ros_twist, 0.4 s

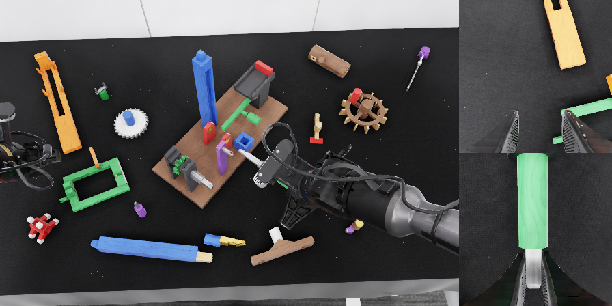R 263 -126 54, 36 4 -93, 74 -63 25, 11. L 310 350 118, 45 17 -88, 19 -98 -9, 35. Camera 2 -3 704, 47 0 -88, -4 -100 -2

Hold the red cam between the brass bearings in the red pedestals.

right_twist: {linear: {x: 0.000, y: 0.000, z: 0.000}, angular: {x: 0.00, y: 0.00, z: 0.00}}
right_gripper: {position: 0.000}
left_twist: {linear: {x: -0.057, y: 0.013, z: -0.025}, angular: {x: -0.27, y: 0.22, z: 0.61}}
left_gripper: {position: 0.034}
